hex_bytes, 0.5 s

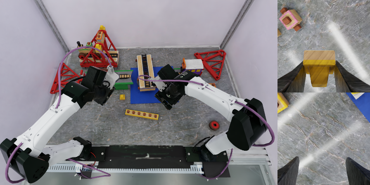R 139 733 343, -16 97 18, 69 -3 73, 55. L -196 672 356, 16 84 52, 79 20 -57, 31. Camera 850, -3 87 49, 100 3 0

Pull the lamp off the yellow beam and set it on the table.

6F5A0C6C870D91DA8A5D38AA9E687673C7C1B00CD7
